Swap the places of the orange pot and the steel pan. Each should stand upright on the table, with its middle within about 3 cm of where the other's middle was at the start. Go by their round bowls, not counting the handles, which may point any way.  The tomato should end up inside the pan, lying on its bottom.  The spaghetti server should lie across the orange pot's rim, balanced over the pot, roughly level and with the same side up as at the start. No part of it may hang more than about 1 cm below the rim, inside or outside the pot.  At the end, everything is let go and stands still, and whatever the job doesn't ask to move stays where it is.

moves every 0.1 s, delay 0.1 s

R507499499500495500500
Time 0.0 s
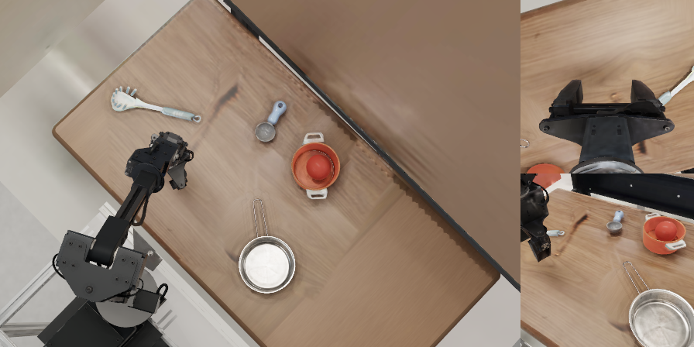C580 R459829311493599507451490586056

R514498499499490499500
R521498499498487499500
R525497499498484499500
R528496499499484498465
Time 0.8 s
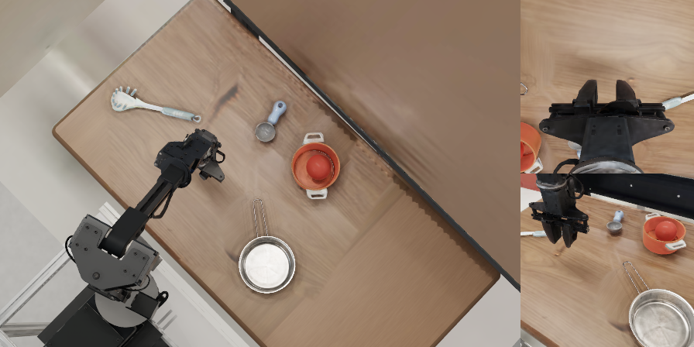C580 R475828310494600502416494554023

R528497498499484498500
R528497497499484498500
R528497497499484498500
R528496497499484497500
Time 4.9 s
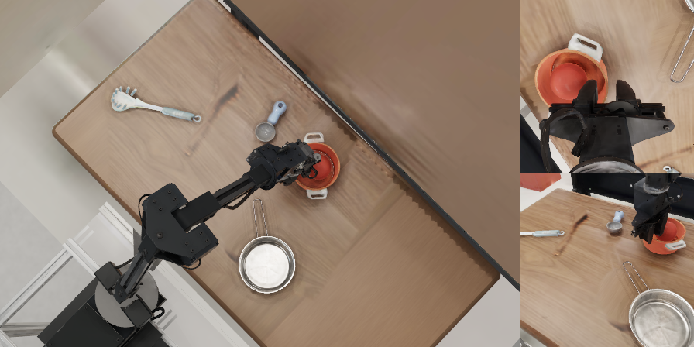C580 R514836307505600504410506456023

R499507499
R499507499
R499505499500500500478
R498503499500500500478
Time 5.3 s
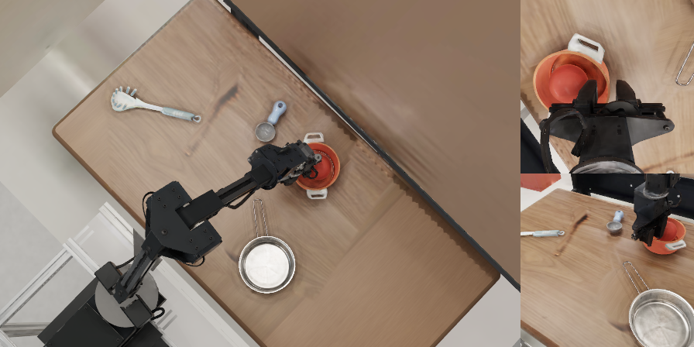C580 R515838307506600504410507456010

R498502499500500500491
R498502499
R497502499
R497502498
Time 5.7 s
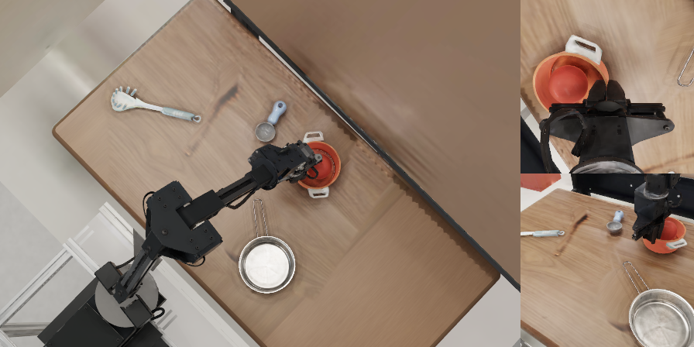C580 R515838307506600505410508456004

R497502498
R498501499
R498501499
hold
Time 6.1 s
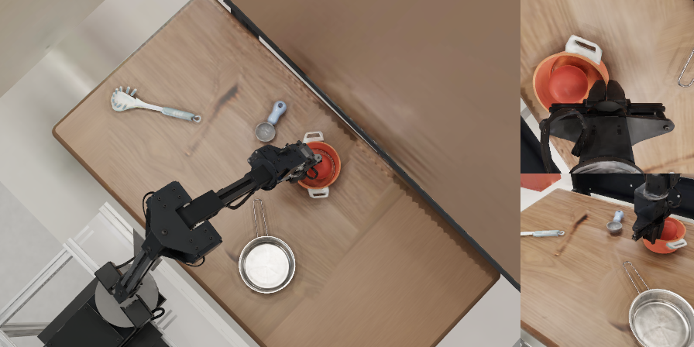C580 R514837307506600504410507456004

hold
R500493500
R501487501
R501481502
R502478503
R497478502
R489482499
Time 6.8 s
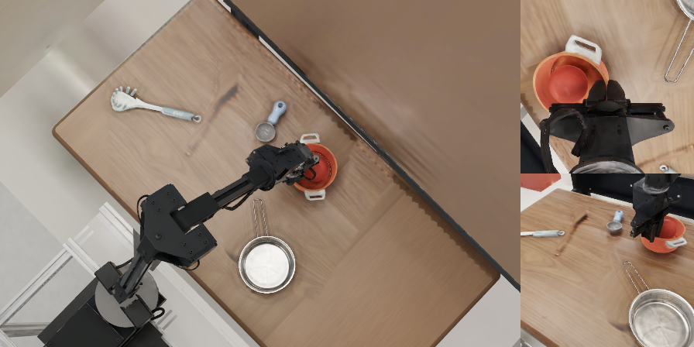C580 R513833306504600503410505456004

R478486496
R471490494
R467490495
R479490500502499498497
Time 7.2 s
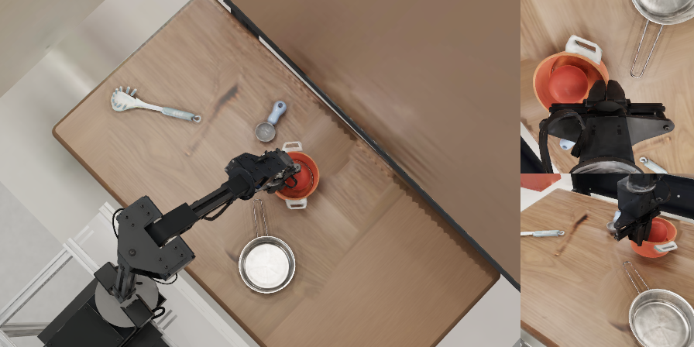C580 R501831301502600502410503457004

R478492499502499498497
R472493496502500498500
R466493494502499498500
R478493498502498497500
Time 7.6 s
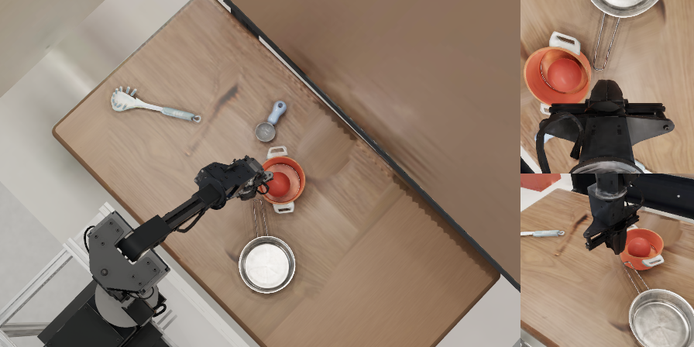C580 R489829297502600502409503458000

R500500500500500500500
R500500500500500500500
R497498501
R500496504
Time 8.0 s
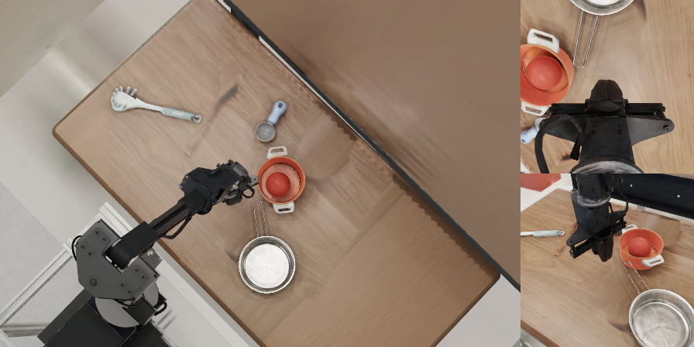C580 R487830296501600500410501457000

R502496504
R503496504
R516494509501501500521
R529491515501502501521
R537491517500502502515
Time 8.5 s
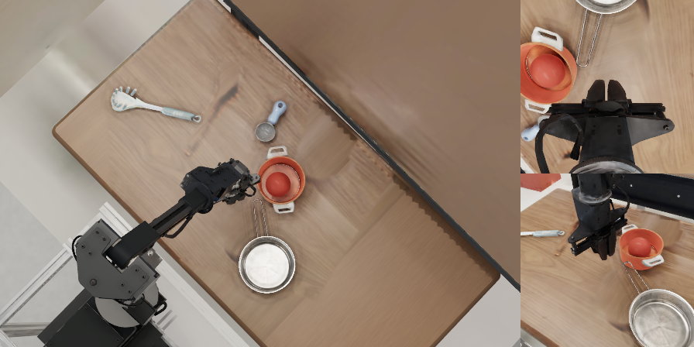C580 R492828299502600501410502456019

R527494510500503502500
R527494512501503502500
R532492514500503502500
R538493516500503502500
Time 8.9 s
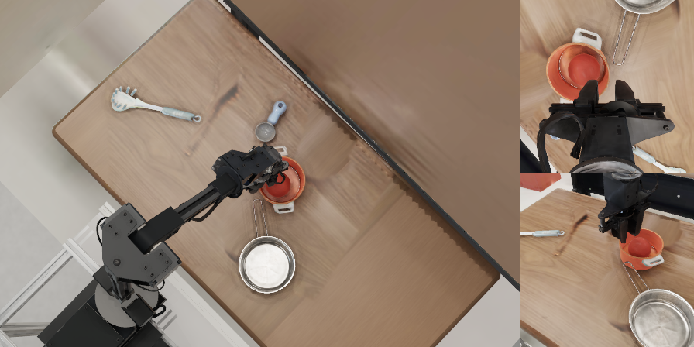C580 R504826304498600499408498460021

R526495511
R523498509501502501500
R523497510501502502500
R521498509
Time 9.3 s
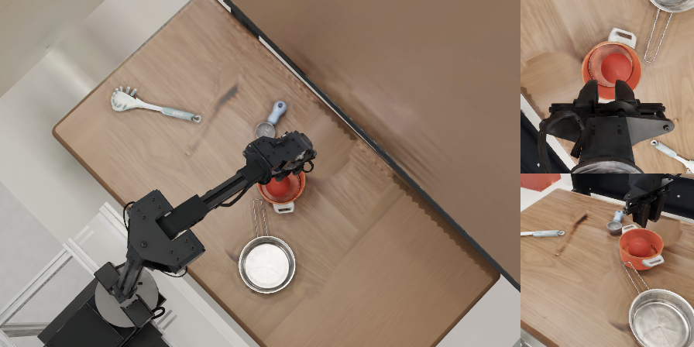C580 R512825307495600499408495462021

R516503507500501501500
R512506506
R511506505501501501500
R508505503
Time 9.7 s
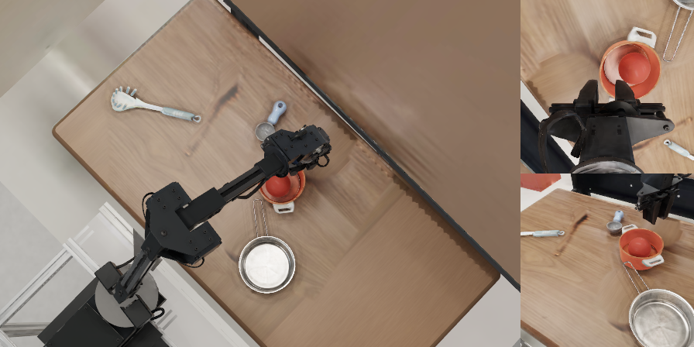C580 R516827309493600498407493463021

R505505502
R504505502
R503505502
R503506502
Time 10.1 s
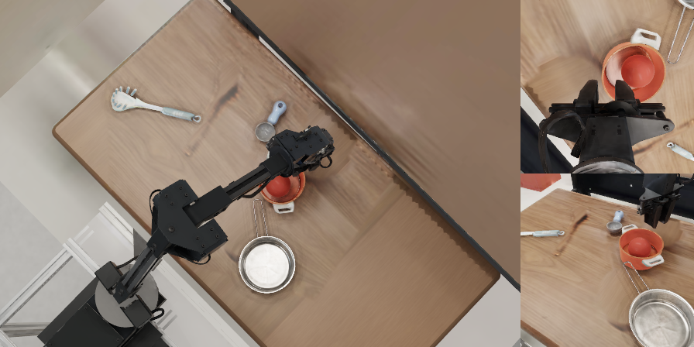C580 R516830309492600498407491463021

R503504502
R503502502
R503500502
R504499502
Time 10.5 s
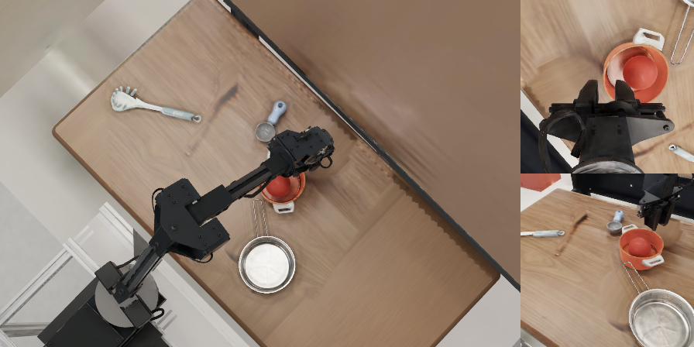C580 R517831309492600498407491463021

R504499502
R503499502
R502500501
R502499501
hold
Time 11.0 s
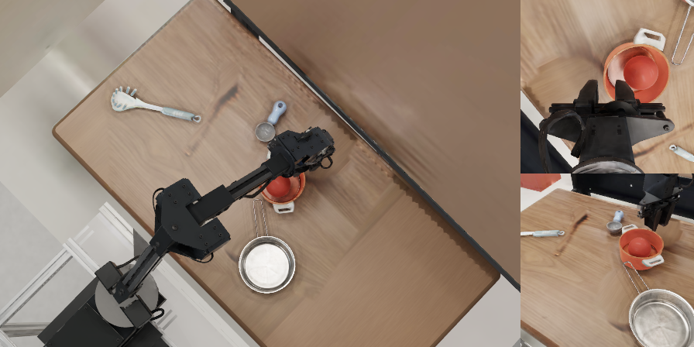C580 R517831310492600499407492463021

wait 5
R499504498
R498509495
R498511495
R497512496
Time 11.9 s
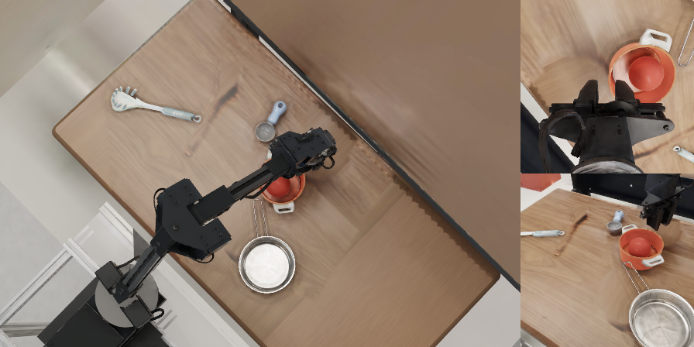C580 R518832309494600500407494463021

R497509498
R497508498
R497509498
R497510498
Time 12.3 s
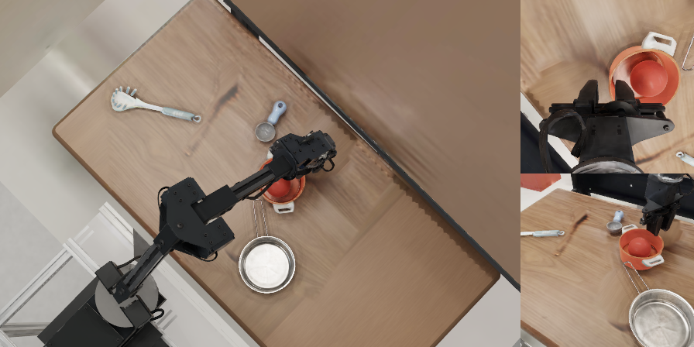C580 R518835309494600500407494463021

R496507498
R496506498
R497508498
R498506498499500501480
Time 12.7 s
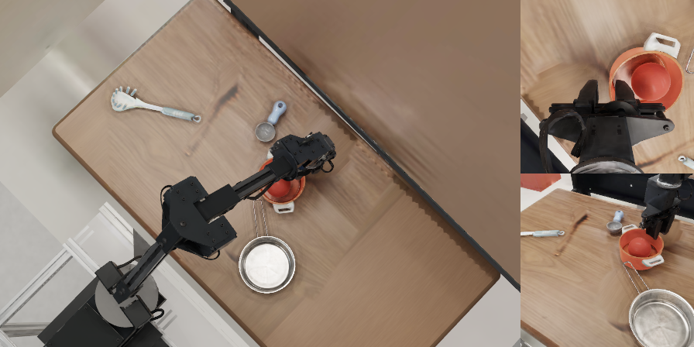C580 R518837309494600500407494463015

R497504498499500501480
R497502498499500501492
R497502498
R497502498
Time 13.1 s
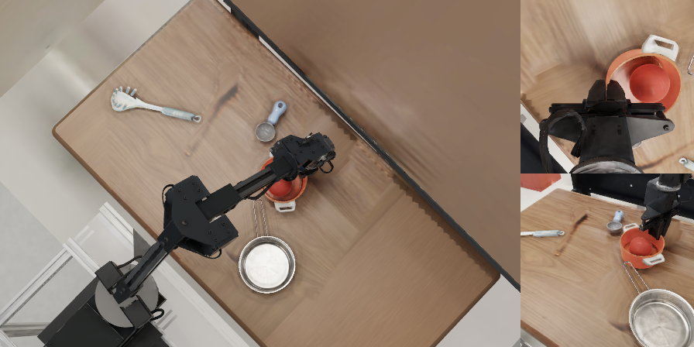C580 R518838309493600500407494463004

R497502498
R498501499
R498501499
R498501499
R498501499
hold
R500494500
R501487501
R502478502
R504471503
R503469504502500497497
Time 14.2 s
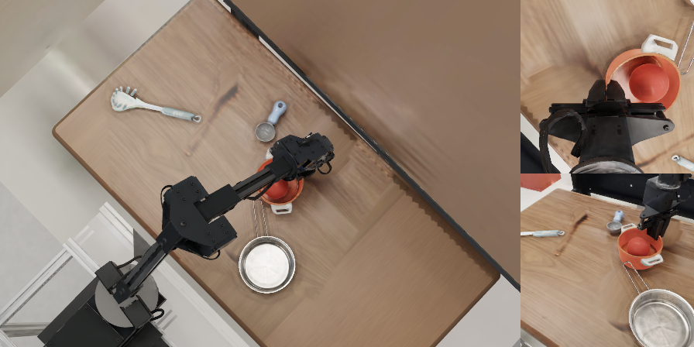C580 R516833308489599497408489463004

R502472504503500497497
R493479501502501498497
R486486499
R475493496
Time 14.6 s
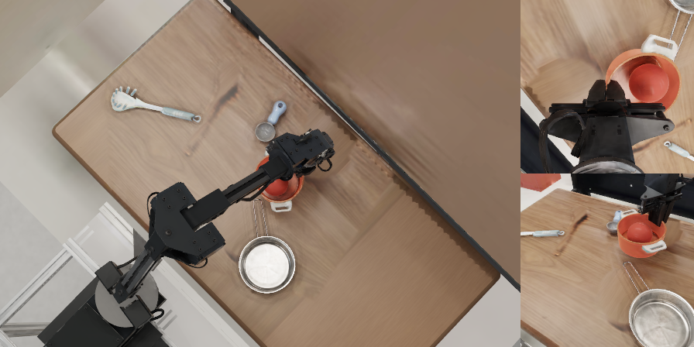C580 R514827306490600498407490465004

R468498495
R466498496
R477496499
R477498499501499499497
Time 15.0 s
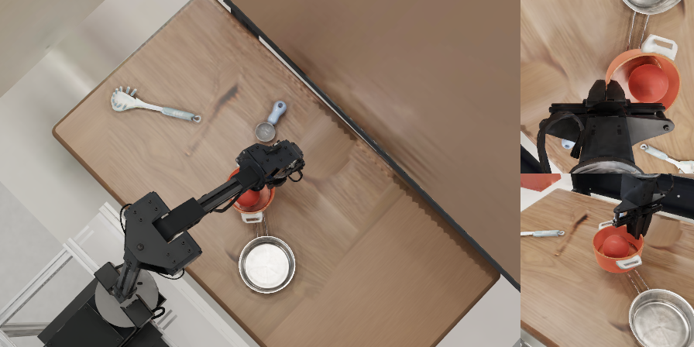C580 R502828303490599496407489464004

R472501497
R470501497
R477503500
R483505501
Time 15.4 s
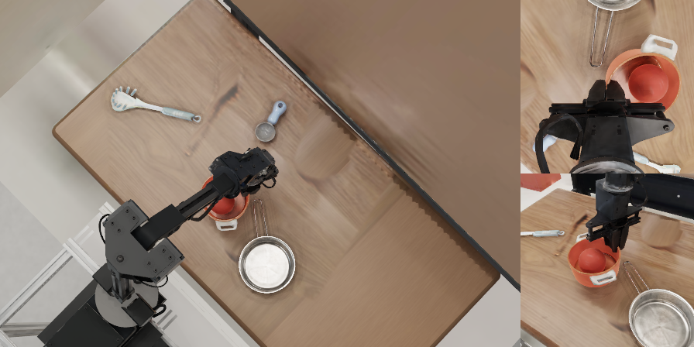C580 R491831300490599496407489464004

R489504502
R496505503
R500506505
R500507504
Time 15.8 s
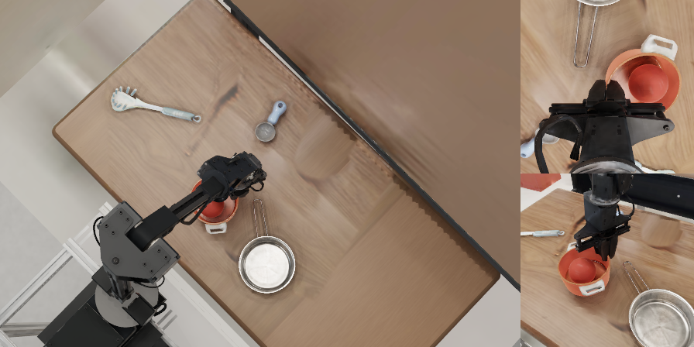C580 R489833299491600497407491464004

R500507504
R499506504
R500505504
R500505504
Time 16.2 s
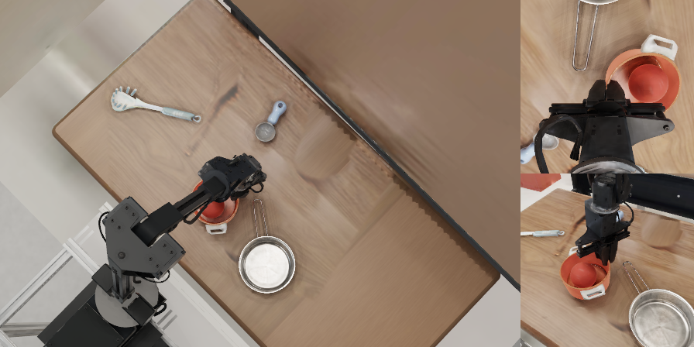C580 R488836299491600497407490465004

R500505504
R500503504
R500501504
R500501504501500499518
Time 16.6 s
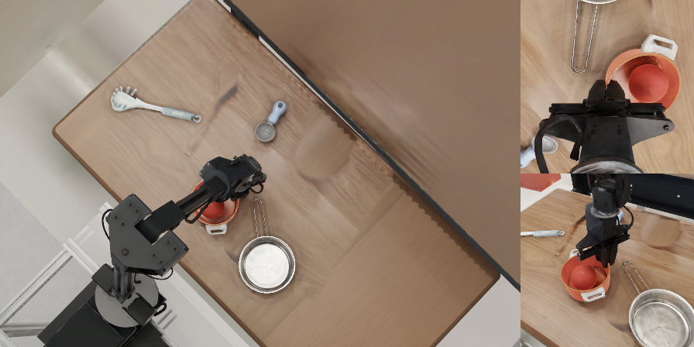C580 R488837299491600497407490465004

R500501504501500499518
R500500504501499500513
R501499504
R501499504
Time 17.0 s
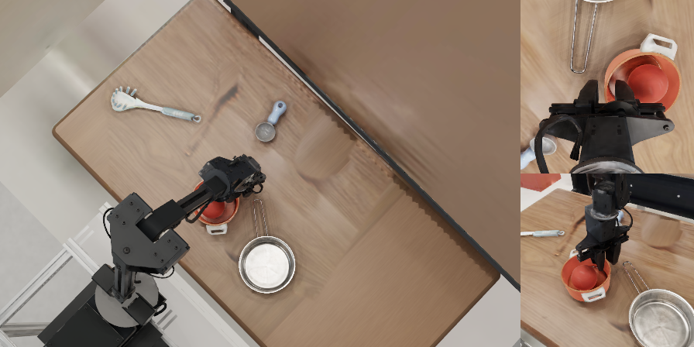C580 R488838299491600497407490465021

R501499503
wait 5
R501492501
R502485501
R502476502
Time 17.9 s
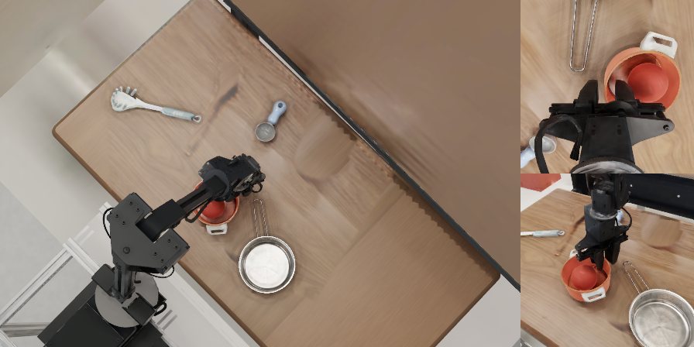C580 R488837300490599497407489464021

R504468504
R500473500501508497529
R495482497501516496529
R488490492501517497516
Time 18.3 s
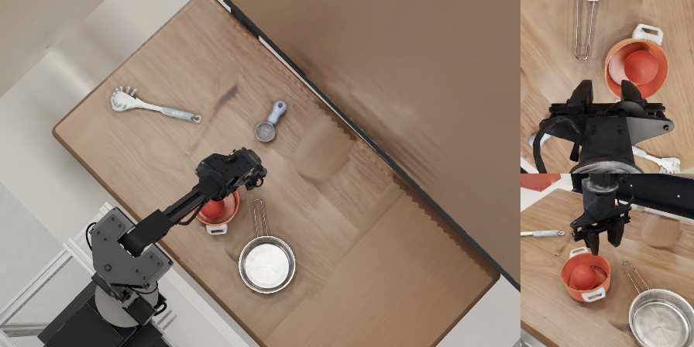C580 R488827301493600501403493476047

R484495488500518497500
R484498489500517497500
R487499491500514497500
R490500492499510498500
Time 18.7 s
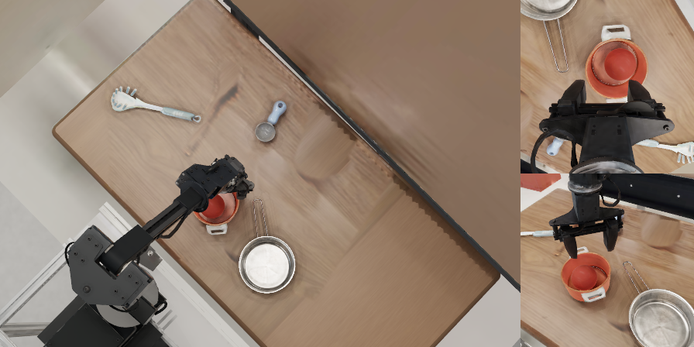C580 R481826297495600501400494501049

R494502495500508498500
R496505496500507498500
R496506496499506498500
R497505496499505498500
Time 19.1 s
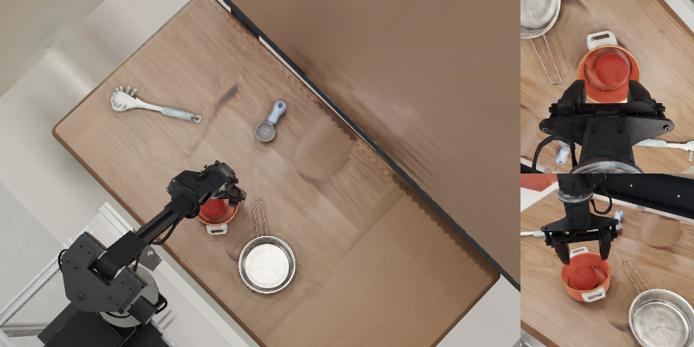C580 R480828296497600502401497513049

R498506497
R499507498
R499505498
R498503497
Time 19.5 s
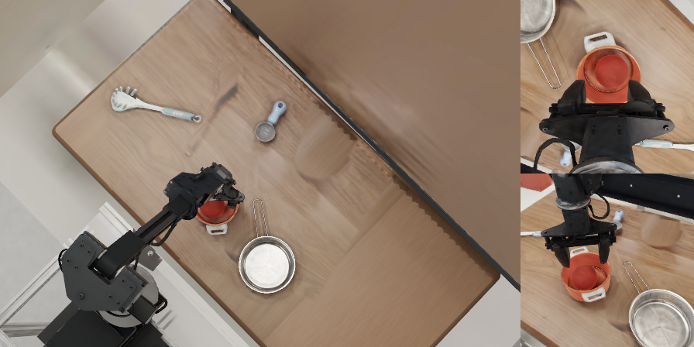C580 R480830296499600503401498515049

R499501497
R499501498
R500501498
R500501498
hold
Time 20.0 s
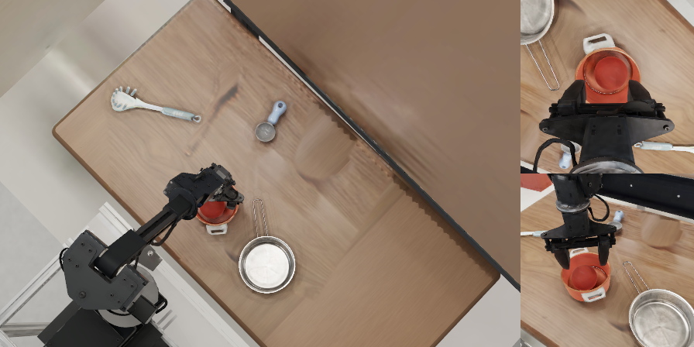C580 R479830296499600502401498515049

hold
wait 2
R497504498
R496508496
R497510497
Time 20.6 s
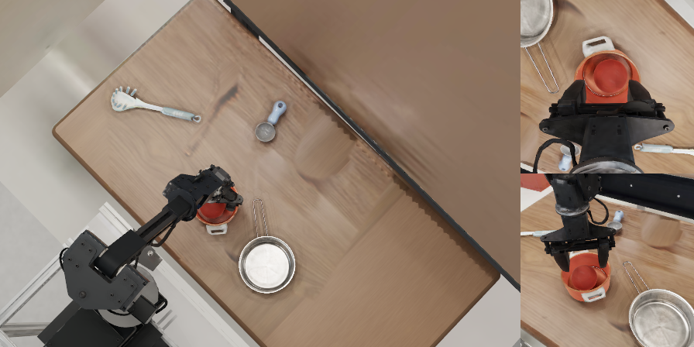C580 R479831295499600502401499515049

R499510499
R499510500
R499510500
R499507499
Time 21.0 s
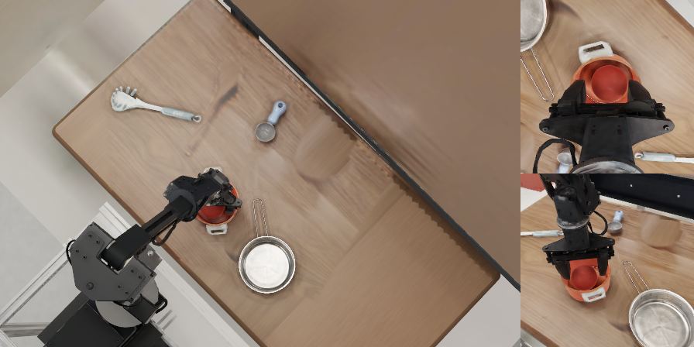C580 R478835295499600502401499515049

R499505500
R500506500
R499507500
R499507500
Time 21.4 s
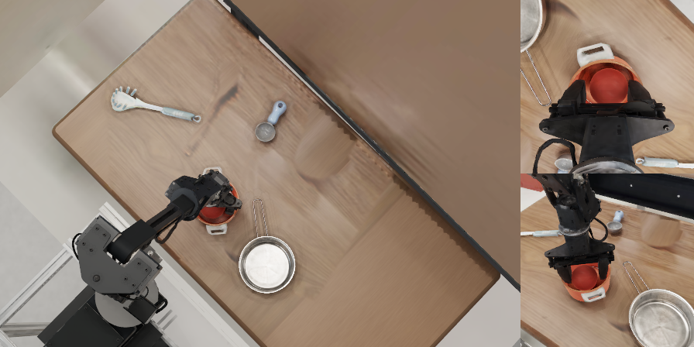C580 R478838295499600501401499515049

R499506500
R499504500500500501485
R499501500500499501485
R500501500500499500491
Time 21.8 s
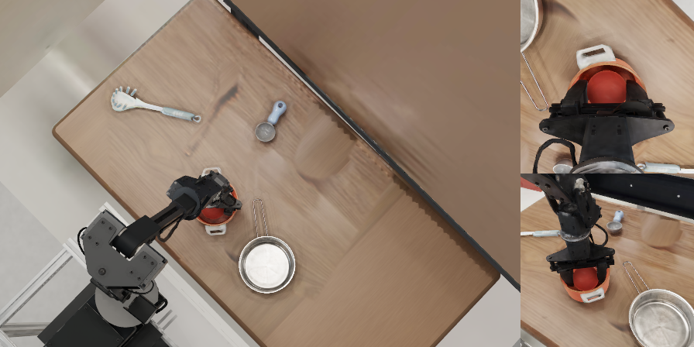C580 R478839294499600501401499515042

R500501500500500500492
R500500500500500500492
R500500500500500500492
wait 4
R500493501
R501486502
R503481503
R503479504
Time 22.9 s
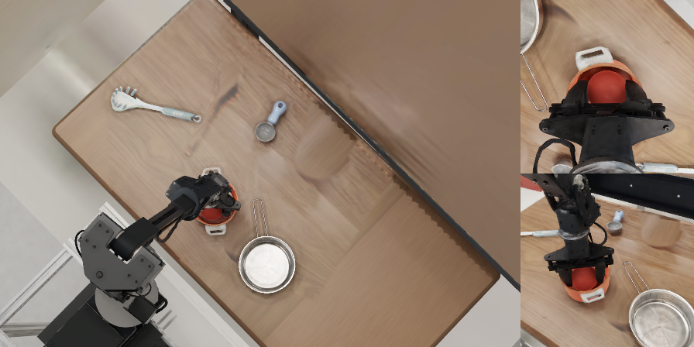C580 R477837293497600499401498515042

R504474505
R504471503502500499490
R510477498502498498490
R516484491502497498490
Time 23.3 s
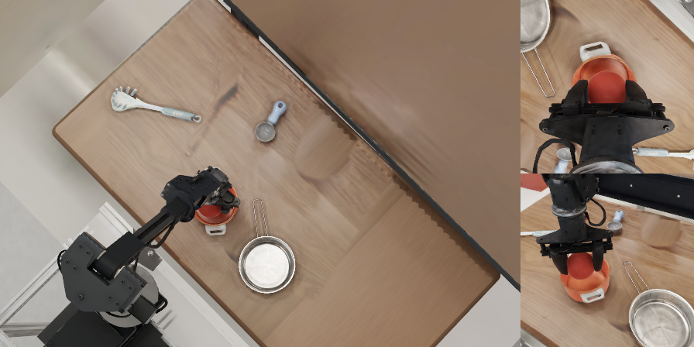C580 R478828293497600500401497511042

R522491482501498499490
R527496475501498499490
R529498472501498499490
R522498480
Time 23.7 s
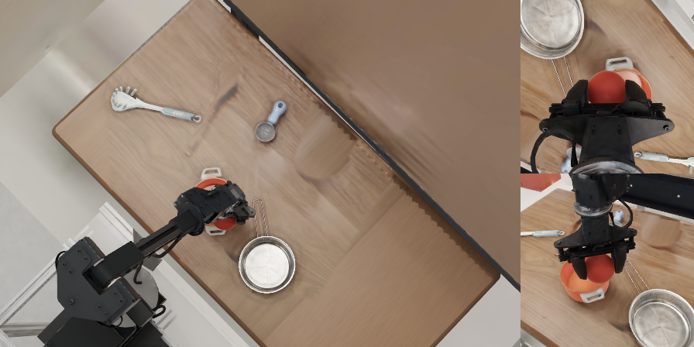C580 R486827285498600500400498503041

R522499480500501499490
R525500476500498499490
R526502474500499500490
R520501480
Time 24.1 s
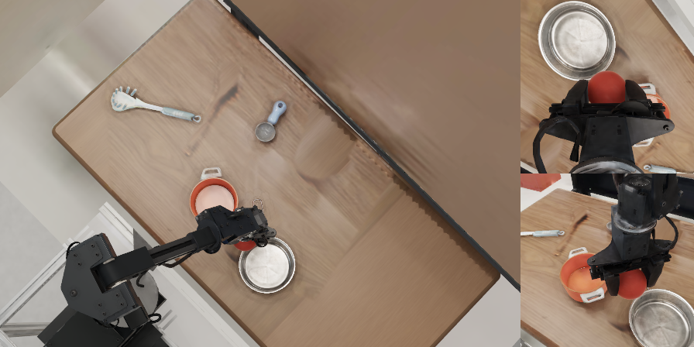C580 R494828277498600500400498498041

R517502484501501499490
R515503486501499499490
R514503488
R510505492
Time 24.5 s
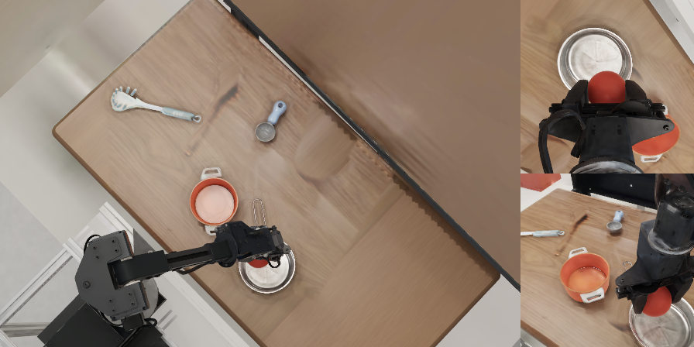C580 R499830271497600500400497496041

R507506496501500499490
R506505497
R505505496
R505503497
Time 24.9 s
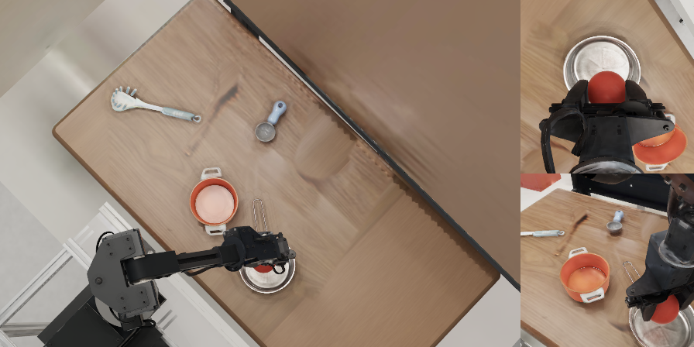C580 R500833270497600500400497495041

R504504499
R503504499
R503504499
R502501499
